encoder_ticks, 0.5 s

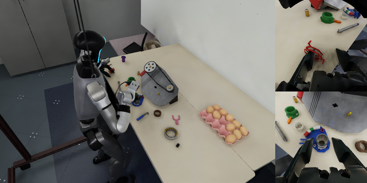R joints -28 -39 23 -46 86 62 -52, 241 -31 64, 63 47 -62, 59 -81 -1, 47. L joints -40 87 -119 29 -111 -63 -58, 177 310 13, 58 -61 -54, -69 -72 8, 56. Camera -68 -805 863, 28 68 -67, 93 -38 0
1731,1606,2308,1529,3021,2755,1458,47,1591,3032,697,2376,784,1334,1394,56

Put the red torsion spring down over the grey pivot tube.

1731,1606,2308,1529,3021,2754,1458,0,1595,3036,692,2386,781,1337,1400,0
